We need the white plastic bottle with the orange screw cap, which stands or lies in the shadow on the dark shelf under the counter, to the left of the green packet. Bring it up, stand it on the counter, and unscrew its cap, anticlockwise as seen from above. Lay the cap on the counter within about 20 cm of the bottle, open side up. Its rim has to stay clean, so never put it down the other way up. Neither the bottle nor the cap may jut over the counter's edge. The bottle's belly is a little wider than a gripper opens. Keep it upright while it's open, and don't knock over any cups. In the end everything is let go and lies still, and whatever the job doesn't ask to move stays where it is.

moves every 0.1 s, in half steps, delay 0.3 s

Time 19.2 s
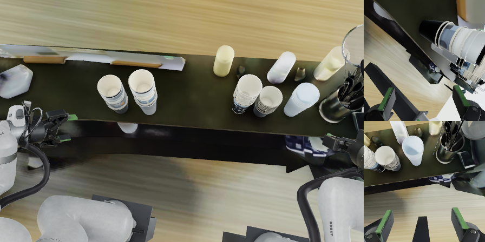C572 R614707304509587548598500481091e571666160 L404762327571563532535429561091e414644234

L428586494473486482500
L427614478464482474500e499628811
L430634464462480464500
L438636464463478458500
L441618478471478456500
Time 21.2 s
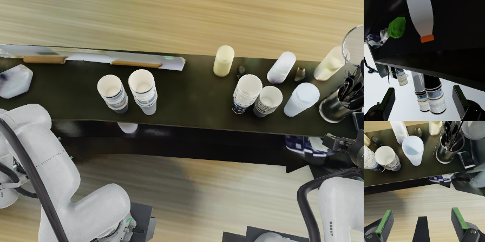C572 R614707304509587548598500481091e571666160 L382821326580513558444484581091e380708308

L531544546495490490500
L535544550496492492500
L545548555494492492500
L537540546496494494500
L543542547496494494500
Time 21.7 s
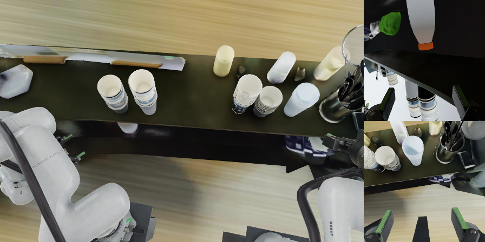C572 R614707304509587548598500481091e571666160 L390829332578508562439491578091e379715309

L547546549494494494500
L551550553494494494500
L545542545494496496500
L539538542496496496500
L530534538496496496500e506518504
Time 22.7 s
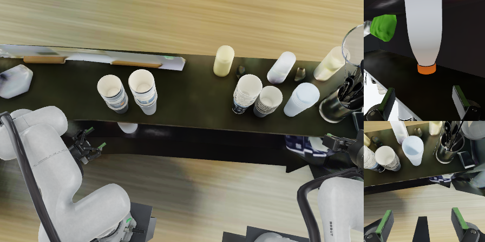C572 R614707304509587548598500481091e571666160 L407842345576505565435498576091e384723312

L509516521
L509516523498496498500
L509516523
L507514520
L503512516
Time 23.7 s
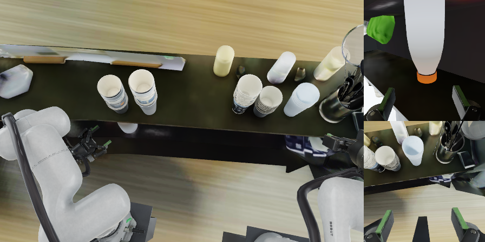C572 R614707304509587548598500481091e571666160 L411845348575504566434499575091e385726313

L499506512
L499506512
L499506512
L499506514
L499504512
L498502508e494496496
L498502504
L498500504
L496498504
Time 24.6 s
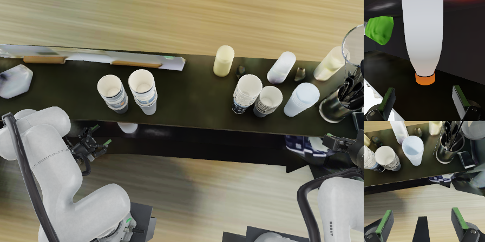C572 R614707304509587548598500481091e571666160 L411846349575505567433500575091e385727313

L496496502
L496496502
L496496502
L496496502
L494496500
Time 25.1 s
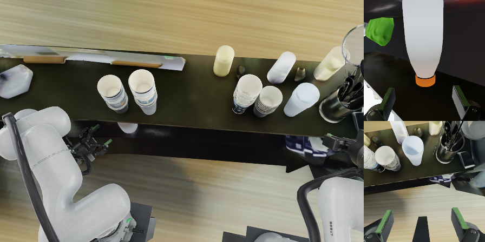C572 R614707304509587548598500481091e571666160 L411847350575505566434500575091e385727313

L494494500
L517494521
L541494542
L560492558
L570492568
L572492568
L568492562
L549492543
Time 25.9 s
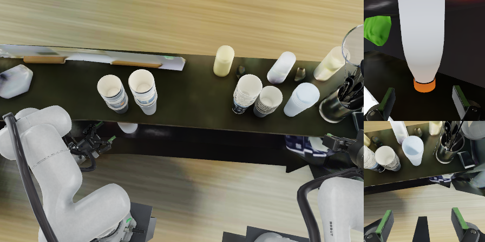C572 R614707304509587548598500481091e571666160 L418847357574503567433500574091e387726314

L538498534
L530502526
L526504524
L523506523e508496505
L521506521e508496505
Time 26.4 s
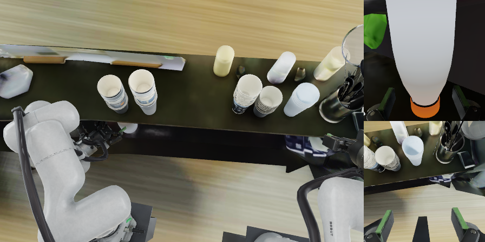C572 R614707304509587548598500481091e571666160 L429847366574504567433500575091e392726318

L517506519
L515506517
L513506513
L515508513
L515510511
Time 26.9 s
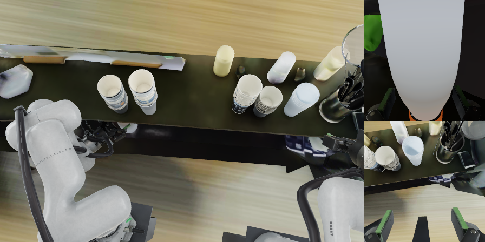C572 R614707304509587548598500481091e571666160 L433848370574504567433500574091e393726319

L510510507
L508508504
L506508502
L504508502
L504508502
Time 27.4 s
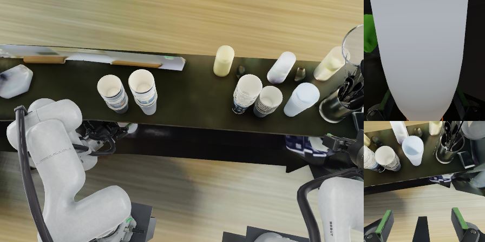C572 R614707304509587548598500481091e571666160 L434848372574504567433500574091e394726319

L504508502
L504508500
L504508500
L504506500
L504504500
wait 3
L496502498
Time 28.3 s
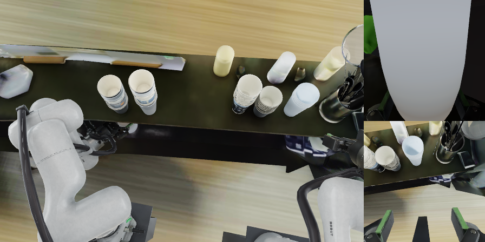C572 R614707304509587548598500481091e571666160 L435849372574505567433500574091e394726319

L496502498
hold
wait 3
L500500498500500500460
L500498498500500498460
L500498500500500498460
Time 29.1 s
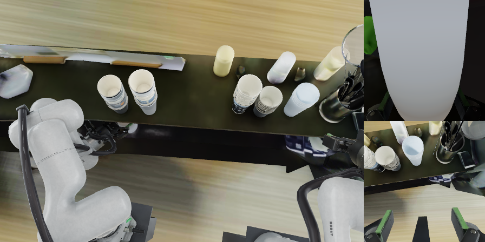C572 R614707304509587548598500481091e571666160 L435849372574505567433500574091e395726319

L502498500500500498460
L502498500500500500460
L502498500500500500460
hold
hold
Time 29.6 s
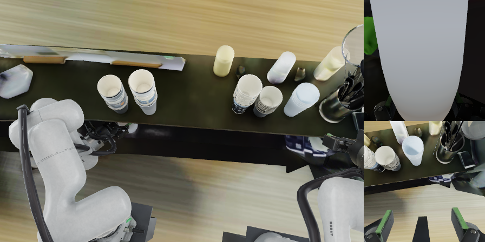C572 R614707304509587548598500481091e571666160 L434850372574505567433500574079e395726320

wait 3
L502490500
L502482500
L502468500
L502454498
L500454498
L498456500
L496462500
L496468500
L498474500
L498482500
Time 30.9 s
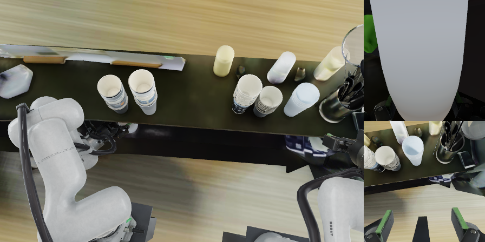C572 R614707304509587548598500481091e571666160 L435847372575506566433500575079e395724320

L498488498
L500494498
L498496500
L498496500
L498496500
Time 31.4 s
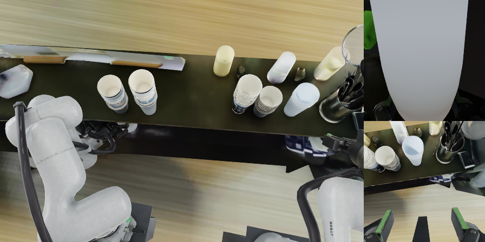C572 R614707304509587548598500481091e571666160 L435844372574506567433500574079e395721320

L498496500
L498496502
L498496502
L498496502
L498496502
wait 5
L516494473498506502490
L531490446496512504490
L545488423496516506490
L540488431496516508490
L544488429497518510490
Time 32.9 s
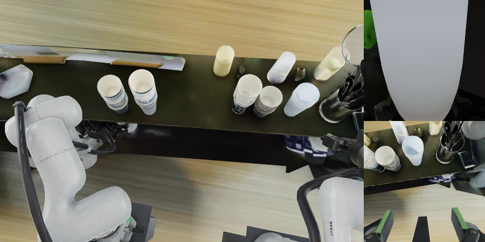C572 R614707304509587548598500481091e571666160 L436844370575506566434501575079e395720320

L549486425497520512490
L555484414497524514490
L544486429499520512490
L544484427499520512490
L545484423499522512490
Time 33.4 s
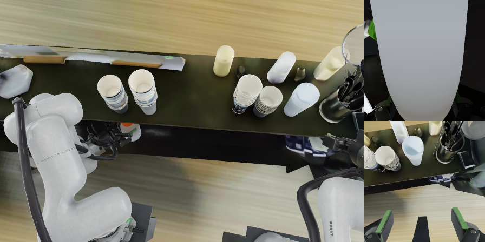C572 R614707304509587548598500481091e571666160 L444842357580511559440502580079e397715321

L551482415497524512490
L540486431499520510490
L544478433499520510490
L550472433499522510490
L558466426499526510490
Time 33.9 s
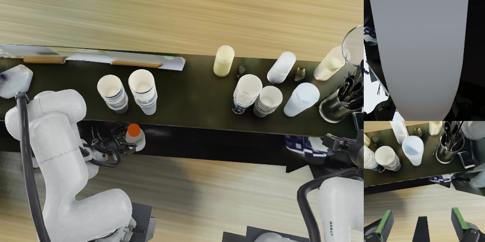C572 R614707304509587548598500481091e571666160 L452840344585516551448502586079e402709323

L546472441500522508490e524456501
L549462447502522506490e524452499
L553454453502522504490
L563446450502524504490
L552456461504522504490
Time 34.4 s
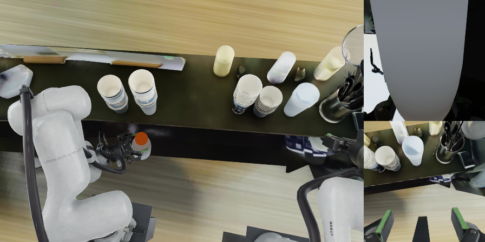C572 R614707304509587548598500481091e571666160 L461835333589520541457502590079e407703323

L556450467504522504490
L560444472504524502490
L566434472506524500490
L553446477504522500490
R483502511498510502500 L555442479504520500490
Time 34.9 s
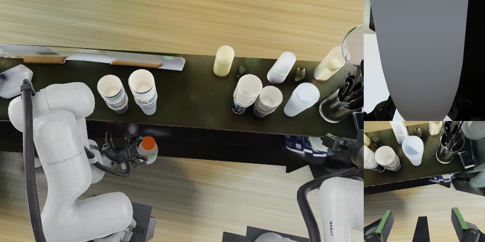C572 R614707304509587548598500481091e571666160 L470827327593520532467503594079e412695323

R465506522496518506500 L555440481504520500490
R450508533495526508500 L563432480502520498490
R456508531495522508500 L551444485502518500490
R456504537495524508500 L553440489500518498490
R456502541495526510500 L556436491500516498490
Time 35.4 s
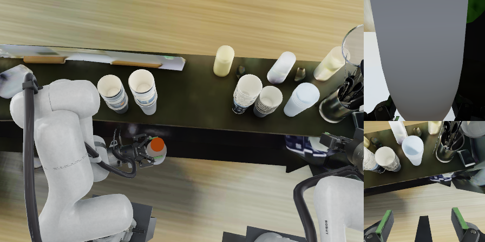C572 R609708306511588546597501474091e570664162 L482815323596517523477500597079e419685320

R451500545495530512500 L562428492500516498490
R462498538495524510500 L550442495500514500490
R460498539495526510500 L552440501500512500490
R458500541493530510500 L554436505498510500490
R451500543493532512500 L563430508498510498490
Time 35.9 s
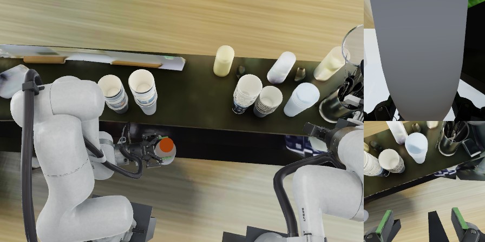C572 R601710311514590541592504462091e568660167 L492805320598514515485500599079e424676317

R462500534493526510500 L551442509500508500490
R460502535493526510495 L553440511500506500490
R456502535491528511495 L557434513500504500490
R448502537489532513495 L563426514500504498490
R458500531491526511500 L553440513
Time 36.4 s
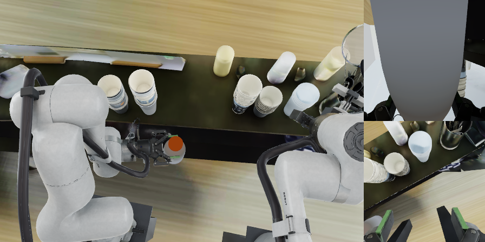C572 R593711317515592537585507448091e566655174 L501795319599512509491500600079e429667311

R456500533491526511500 L555436515500504500490
R452500535491528513500 L557432517500504500490
R444502537489532513500 L565424518500504498490
R456500531491526511500 L553436517
R454502533491526513500 L555434521
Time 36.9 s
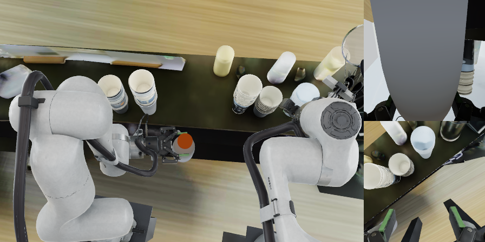C572 R585712322516593532575509435086e564650182 L510784319599509507493500600079e434659303

R452502533489530513500 L560430526500500498490
R444502537489532515500 L566422530
R454500531491526511500 L556434527
R452500533491526513500 L554436539500494498490
R450502533489530513500 L555436555500486498490
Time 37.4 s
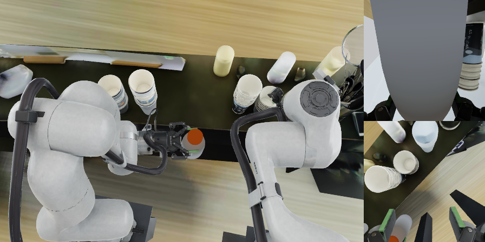C572 R576714328516595526563510423086e563646191 L520773321600507506494500600079e438652294

R442502538489532515500 L560432566500480496490
R454500531491526513500 L551442555500486498490
R448500535489528513495 L544450567500480498490
R442502538489532515495 L539458586500472498490
R438502538489532515495 L536462594500468498490
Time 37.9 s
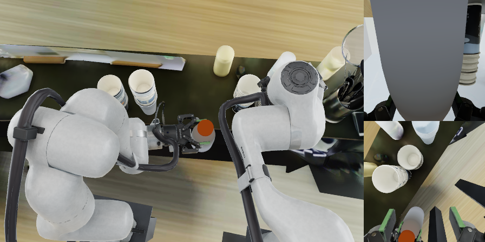C572 R567716334515597520549510413086e563643202 L529764328599506515485500599079e442647285

R433504544487536515500 L536468602500466496490
R429504546487538517500 L533472608502462496490
R437500544487534515500 L530478598502468496490
R437500546487536513500 L530482600504466498490
R435500548487538513500 L531486606504464500490
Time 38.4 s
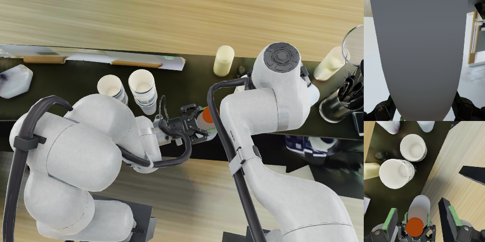C572 R556717340511598514532509406080e564641212 L531761341594506534466501594079e444645281

R445500545489534511500 L530490598504466500490
R441508548487534511500 L533514578504476498490
R437516552487536511500 L530540562502482498490
R441516548487532511500 L527552550502488498490
R447536545489526511495 L527546542502492498490
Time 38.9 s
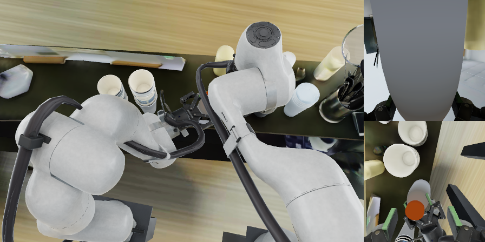C572 R544719347506600507511507401080e570640227 L532759356584506553446501584079e446646283

R456552541491520509495 L526530538504494496490
R462562536492516506500 L522516537506496496490
R466550530494510504500 L520502535508496494490e495526542
R470544526496506504500 L518498531508496494490e492522537
R475538524 L516500529506496496490
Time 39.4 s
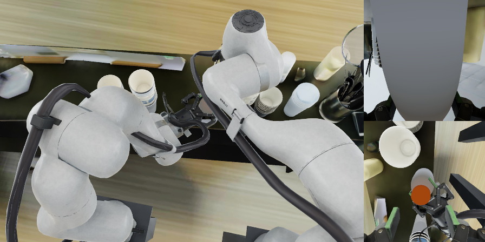C572 R536728353502600501495501400075e578641242 L533768358582509556443502582079e447650290

R479534521 L516502527506496496490
R483530519 L516502527506496496490
R487526517 L516504527506498496490
R489520517 L516504527506496496490
R493518516 L516506525504498496490
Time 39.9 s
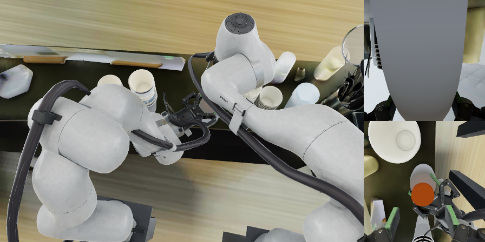C572 R532736356500600499494499400075e583644251 L533768359582508557443501582079e447651292

R493516514 L516506525504498496490
R493516514 L516506525504498496490e486524539
R493516514 L516508525504498496490e484526541
R495510512 L516508525504498496490
R497506512 L516508525
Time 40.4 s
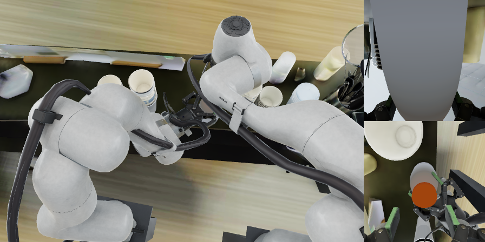C572 R530741357500600499494499400075e584645254 L533768359582507557443500582079e446652293

R499502512 L515508523
R501498510 L515508523
R501498510 L515508523
R501498510 L515508523
R501498510 L515508523
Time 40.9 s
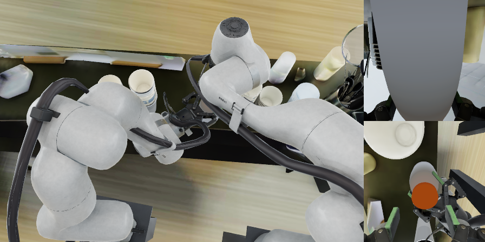C572 R530742357500600499494499400075e584646255 L533768359582507557442500582079e445652294

R501498510 L515508523
R499498510 L513508519
R498498508 L511508511
R498498506 L506508504
R498498506 L504508498
R498498506 L502508496
R498498504 L502508496
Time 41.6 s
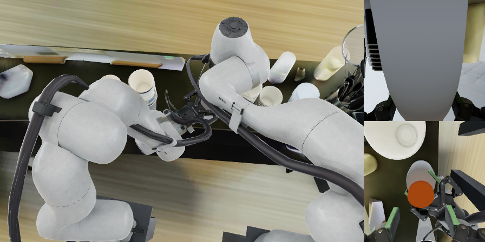C572 R530742358500600499493499400075e584646255 L535768362581505558442500581079e445654297

R498498504 L502508496
L500508496
L500508496
L500508496
L500508496
L500508496
L500508496
L500508496
L500508496
